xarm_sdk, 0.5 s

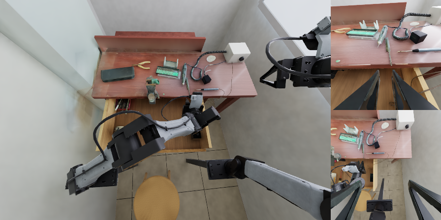R 268 -360 318, 48 -2 -87, -2 -100 2, 98. L 355 -161 23, 91 0 -41, -2 -100 -3, 28. Camera 70 5 574, 39 -5 -92, -5 -100 3
right.set_servo_cartesian([267.6, -359.6, 317.8, 178.7, -28.9, -0.3])
right.set_gripper_position(850)
left.set_servo_cartesian([354.7, -161.0, 23.0, -176.3, -65.8, -4.3])
left.set_gripper_position(244)

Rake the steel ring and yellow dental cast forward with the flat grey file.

left.set_servo_cartesian([358.8, -171.8, 23.2, -178.5, -68.3, -0.5])
left.set_gripper_position(234)
